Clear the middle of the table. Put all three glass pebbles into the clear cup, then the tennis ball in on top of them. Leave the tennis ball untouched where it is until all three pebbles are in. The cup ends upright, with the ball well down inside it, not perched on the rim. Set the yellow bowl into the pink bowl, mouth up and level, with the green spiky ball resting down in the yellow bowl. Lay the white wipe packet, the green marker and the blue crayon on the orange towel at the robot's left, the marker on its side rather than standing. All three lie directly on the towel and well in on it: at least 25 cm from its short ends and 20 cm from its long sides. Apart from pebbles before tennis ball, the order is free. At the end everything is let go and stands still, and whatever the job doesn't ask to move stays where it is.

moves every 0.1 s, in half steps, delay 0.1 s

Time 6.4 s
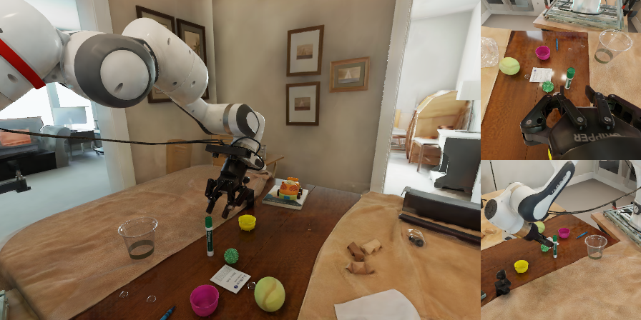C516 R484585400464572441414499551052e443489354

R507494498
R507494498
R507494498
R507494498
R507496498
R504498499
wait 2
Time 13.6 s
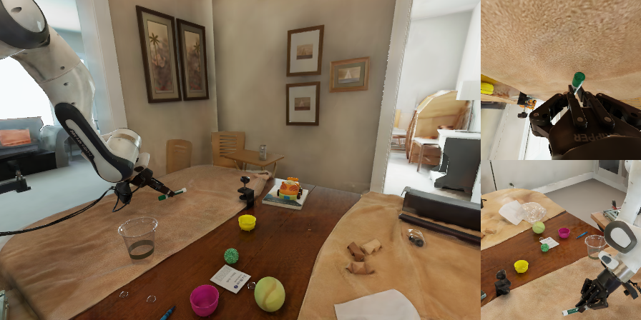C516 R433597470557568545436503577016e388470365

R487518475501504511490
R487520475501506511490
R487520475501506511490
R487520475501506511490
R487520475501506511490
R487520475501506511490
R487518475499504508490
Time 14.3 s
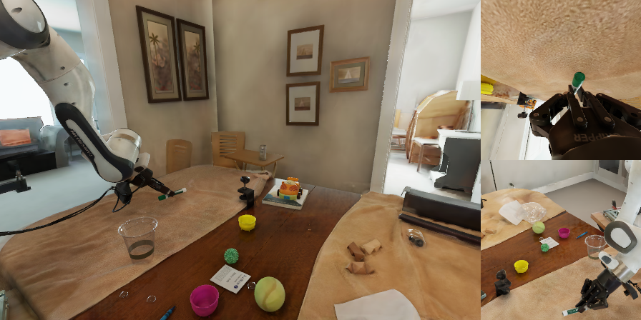C516 R433597470557568545437502577016e388470365

R488514477499502508490
R488508484500500506490
R489504488500500506490
R490502491
R490502491
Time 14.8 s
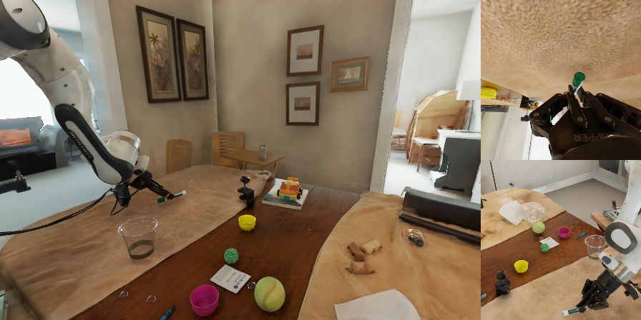C516 R433599468557569544439500579016e388470365

R490502491
R490502491
R490502491
R490502491
R494500492
R498496493
R499494496
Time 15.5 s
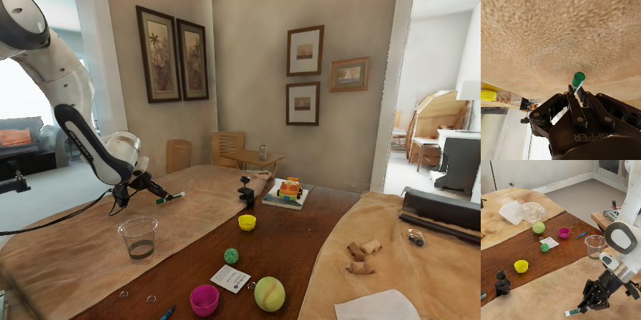C516 R431600467556570544438500579016e388470365

R499494496
R499494496
R499494496
R499494496
R499494497
R499494497
R501492498
R501494496
R501510496
R501526496
R501534498
R502540501
R503536503
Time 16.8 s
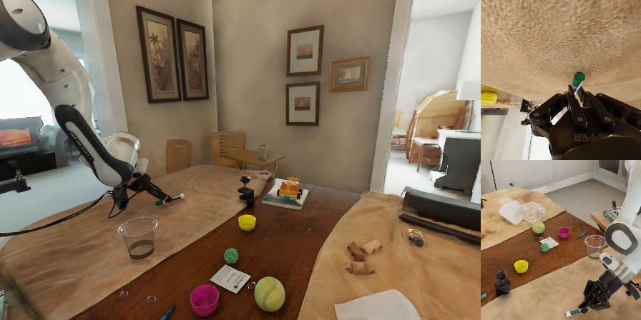C516 R431601466556570544438499579016e387471365

R504530508
R505520512500498500520
R505514516500498500520
R505510518500498500520
R505510518500500500511
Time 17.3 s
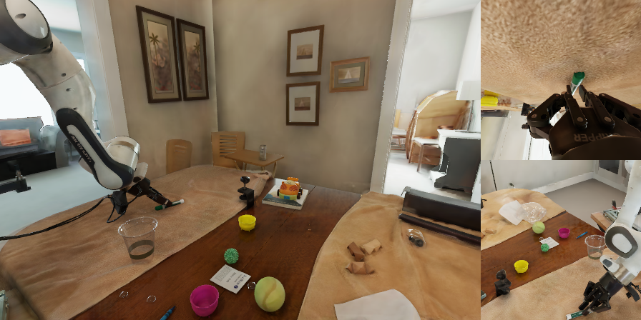C516 R431605465556571544438500579025e387472366

R505510516
R505510516
R506512514
R506512514
R506512514
R506512514
R506512514
R506510514
R505484510
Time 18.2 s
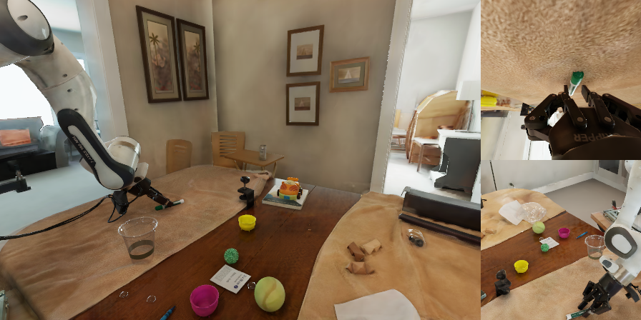C516 R431605466555571544438499579036e388473367

R505454506
R517432493494498505500
R529414480489496509500
R548420461485494514500
R560432443482494517500
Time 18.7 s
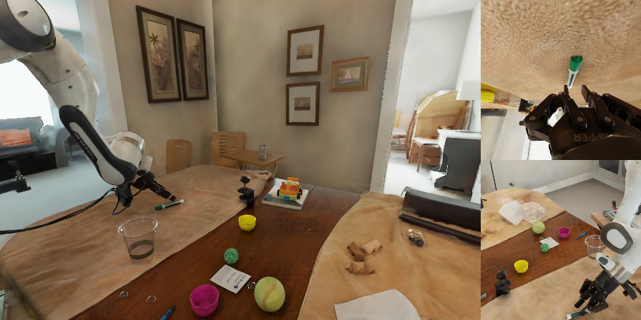C516 R434599468554572543438499578036e391471365

R566452431481494519500
R565468426481494519500
R563480428481494519500
R560486431479494519500
R557488432479494519500
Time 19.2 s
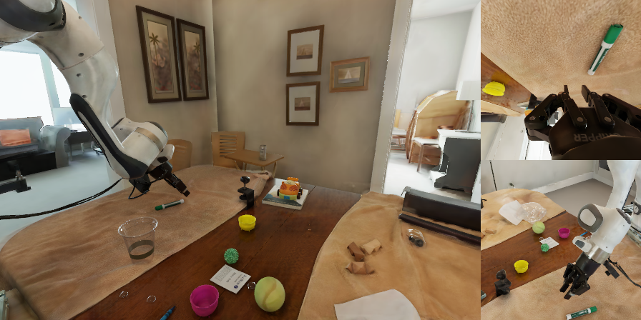C516 R450593461544582537436500577036e403464358

R557488434481494519500
R555488433481492519540
R557488432481492519540
R557490432481492519540
R558492430480492517532
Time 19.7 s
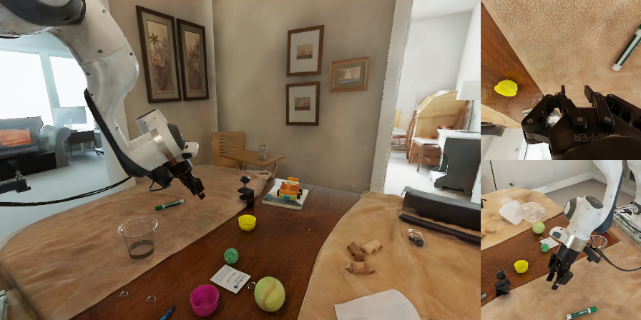C516 R465592453533590530434499575052e417463352

R557492428478492516523
R554494429476492517515
R555494433476492517506
R557492440476492517500
R557496445476492517500
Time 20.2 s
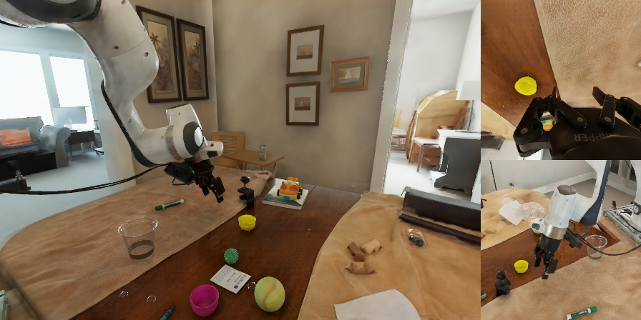C516 R480591442522595522432499573080e429462343

R557500447477492520500
R556506451477492520500
R556510455478492522500
R553514458478492522500
R547514465481492521500
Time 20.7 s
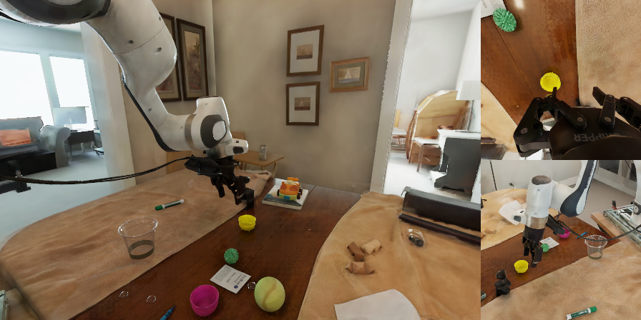C516 R495589432513598512431501572080e436464338

R533514475483492520500
R521516481486494517500
R512516487488494517500
R506516489489494515500
R501514490489494513500
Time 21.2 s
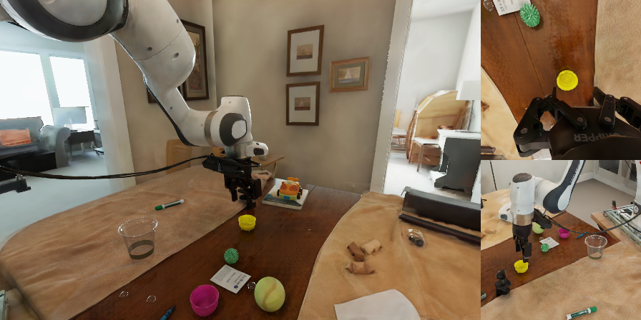C516 R506591426506600505429501571080e442469337

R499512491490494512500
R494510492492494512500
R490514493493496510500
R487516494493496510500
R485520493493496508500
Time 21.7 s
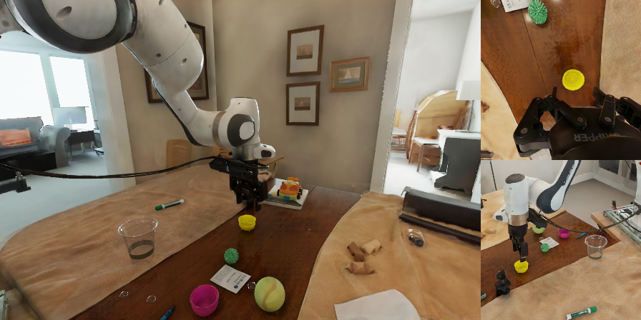C516 R509592425503600503429500570080e444472338

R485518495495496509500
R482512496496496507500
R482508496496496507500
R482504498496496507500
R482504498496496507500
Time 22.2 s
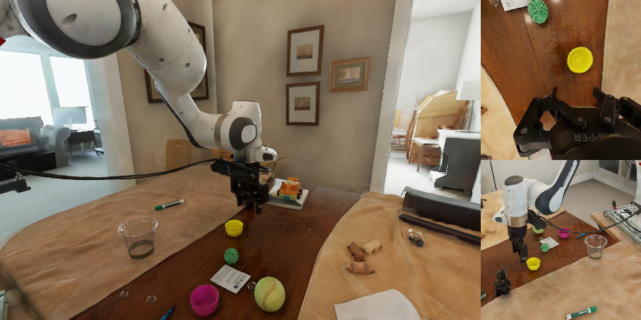C516 R510594424502600503429500570080e445473338

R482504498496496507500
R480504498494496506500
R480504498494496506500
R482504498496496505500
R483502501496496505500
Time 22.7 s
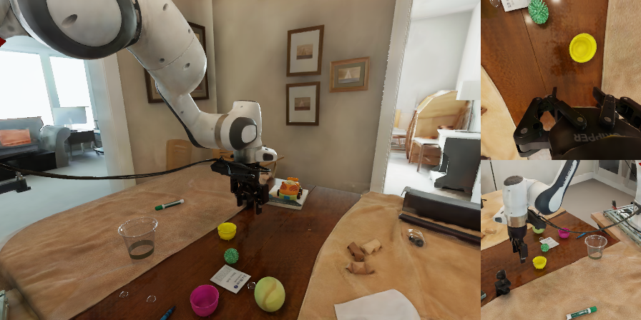C516 R509594424502600502428500570080e445473338

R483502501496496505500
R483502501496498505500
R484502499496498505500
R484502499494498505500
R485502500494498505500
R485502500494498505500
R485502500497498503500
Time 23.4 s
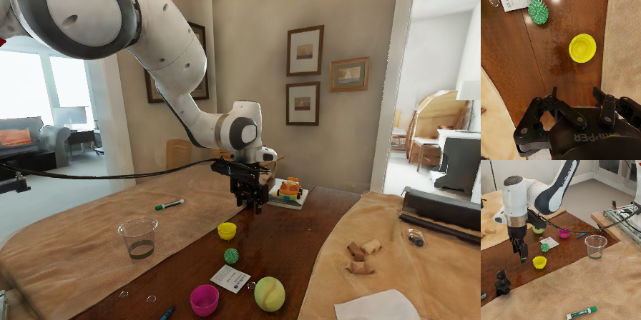C516 R509594424501600502428499570080e445473338

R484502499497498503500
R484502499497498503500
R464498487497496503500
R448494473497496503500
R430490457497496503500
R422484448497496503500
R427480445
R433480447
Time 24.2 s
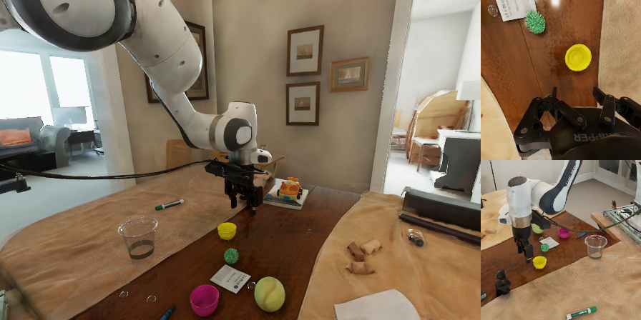C516 R503595422499600501427499569080e444470336

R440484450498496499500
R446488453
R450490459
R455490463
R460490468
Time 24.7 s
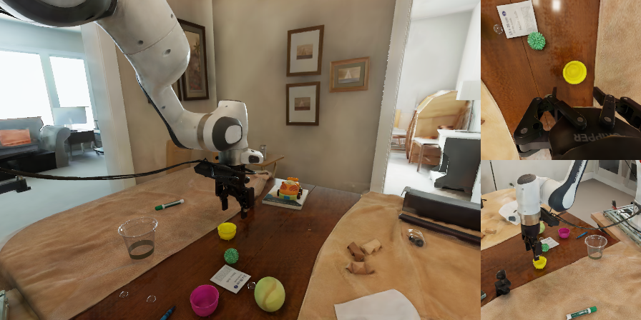C516 R497594416499600500426499568080e440465334

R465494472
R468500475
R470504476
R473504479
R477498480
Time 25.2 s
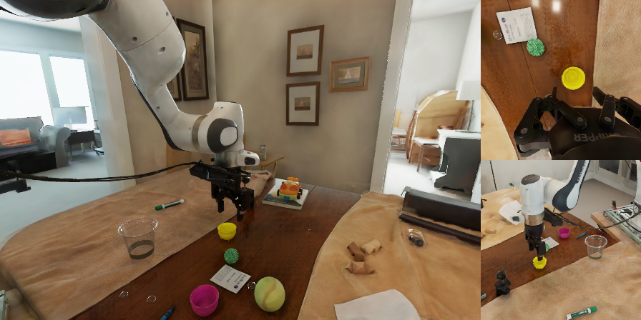C516 R494595414499600501426499567080e439463333

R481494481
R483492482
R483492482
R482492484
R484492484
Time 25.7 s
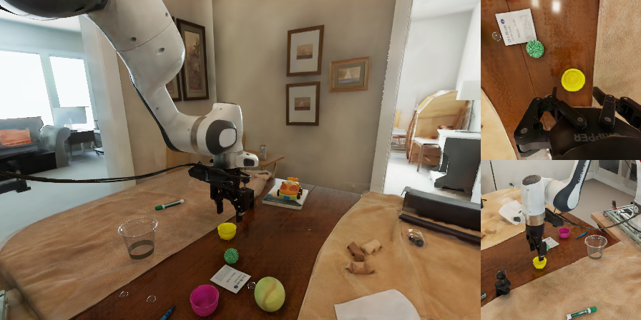C516 R493595414499600501426499567080e439463332

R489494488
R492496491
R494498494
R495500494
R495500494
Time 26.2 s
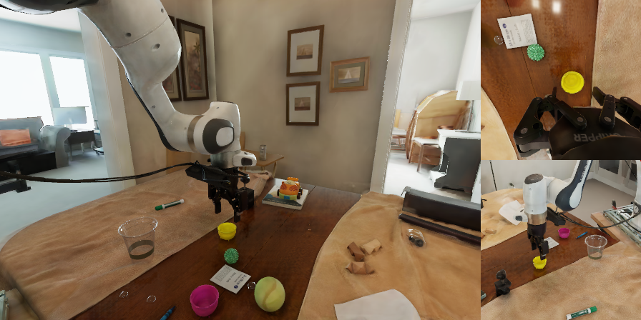C516 R492595413499600500426499567080e437462332

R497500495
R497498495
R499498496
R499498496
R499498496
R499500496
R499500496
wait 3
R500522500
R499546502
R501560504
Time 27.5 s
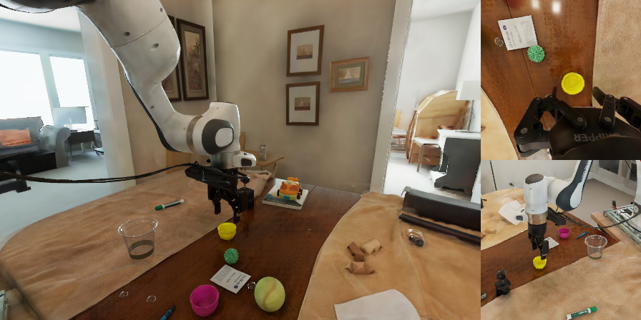C516 R492595412499600501426499567080e437462332

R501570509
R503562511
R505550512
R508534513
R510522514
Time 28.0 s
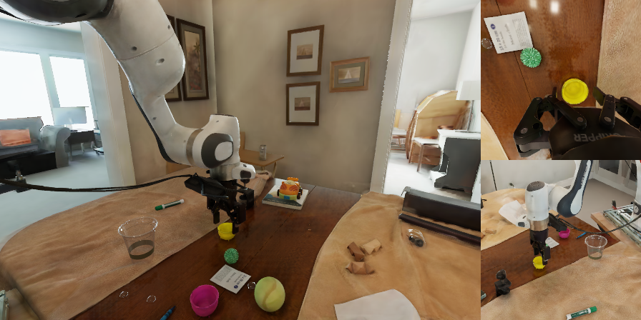C516 R490603411498600501426498568080e440464334

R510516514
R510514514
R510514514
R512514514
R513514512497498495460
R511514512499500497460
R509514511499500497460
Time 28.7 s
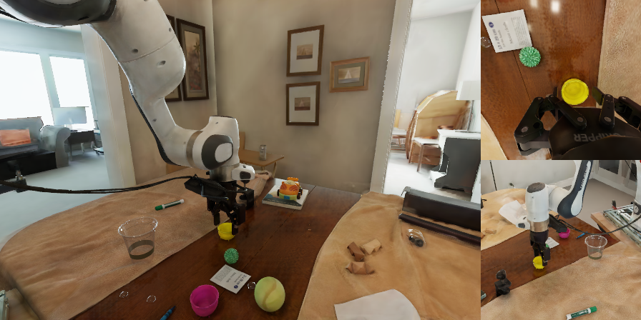C516 R490604411499600501426498567072e440465334

R509514511499500497460
R509514511499500497460
R510514509499500497460
R510514509499500497460
R510514509
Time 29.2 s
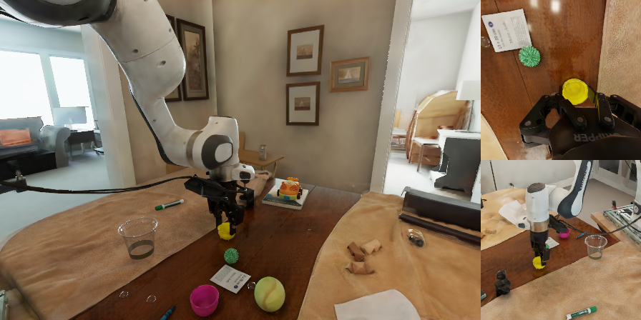C516 R491604411499600501426499567058e440465334

R510514509
R510514509
R510514509
R506490506
R504466501
R499452477
R492438451
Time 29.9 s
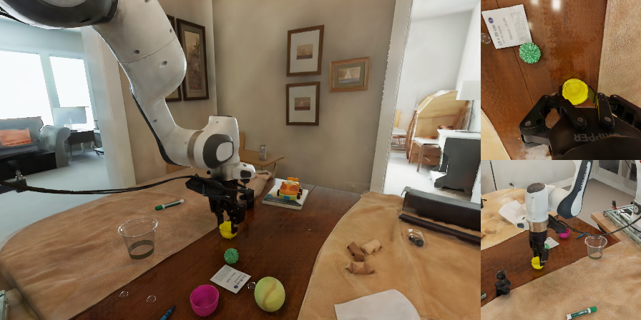C516 R492603413501600501426500567058e440465334

R484436424
R475438402
R466446389498498506490
R461452385498498506490
R459458386
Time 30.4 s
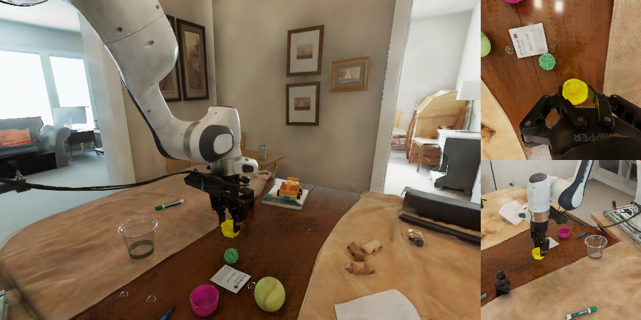C516 R494597404502600501427501569057e437460329

R459462391
R459464392
R461464393
R461464393
R462464394
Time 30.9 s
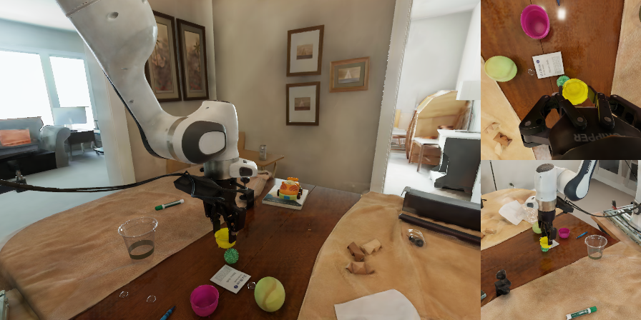C516 R491593385500600500428501569057e429451321

R462464394
R462466394
R462468394
R462470394
R464476396
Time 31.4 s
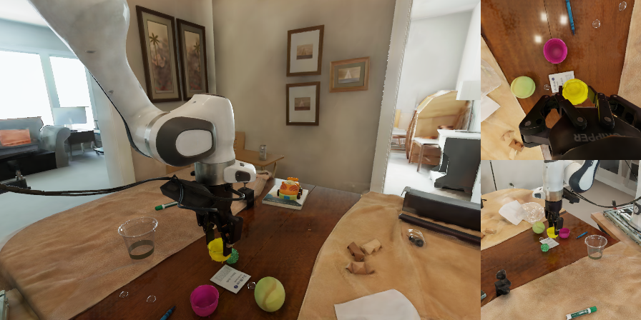C516 R489590370500600500428500569057e421446315

R466480403501498498490
R469484419
R472494430
R474500442
R478506451
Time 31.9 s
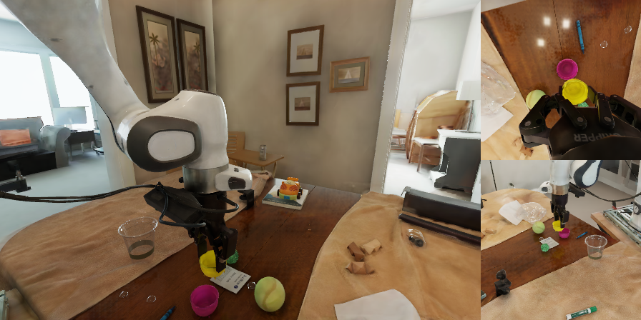C516 R486589355500600500428500569057e414443311

R480506456
R481504460
R483500467
R486502472
R486506477
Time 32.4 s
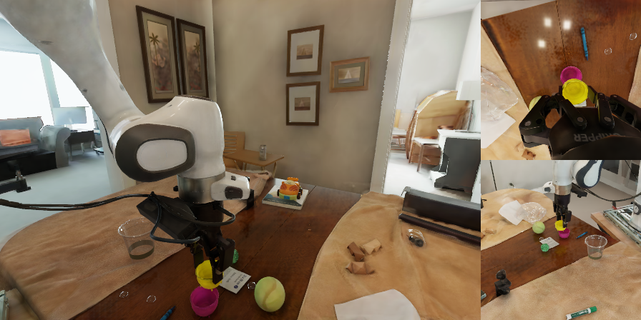C516 R485591350500600500428500569057e414443310

R486510479
R488512479
R487510481
R489508482
R491504482
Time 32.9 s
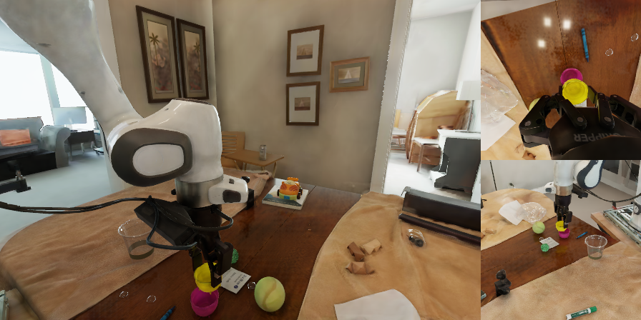C516 R484592350501600500428500569057e414443310

R491502482
R491502482
R491502482
R491502482
R491502482
R492502485
R495498490
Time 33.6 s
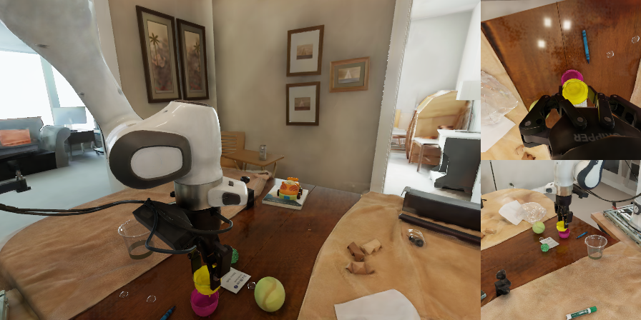C516 R484593348500600500427500569057e414443310

R495496496
R496494501
R495494503
R495494503
R495494503
R497494503
R497494503
R497494501
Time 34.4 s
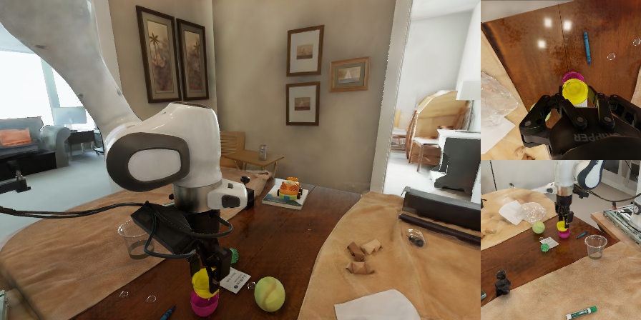C516 R484593347500600500427500568057e414443310

R497494501
R498494499
R494500498
R491504495
R489508494
R491506495
R495504496
hold
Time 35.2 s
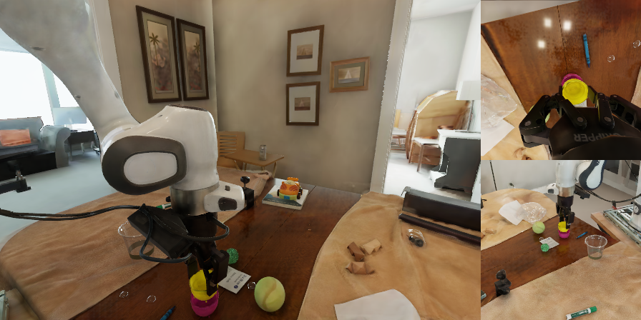C516 R482594347500600500427500568057e414443310

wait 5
R500502500
hold
R499504502
R501504503
R501504503
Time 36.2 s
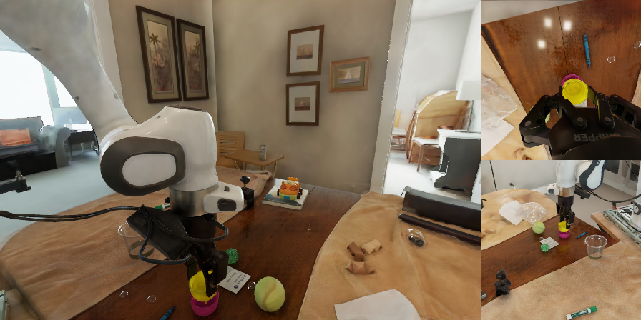C516 R482595347500600500427500568057e415443310

R501506503
R501506503
R501508503
R499508502
R499508502
R501508503
R501508503
R501508503
R501510503
R501510503
R501510503
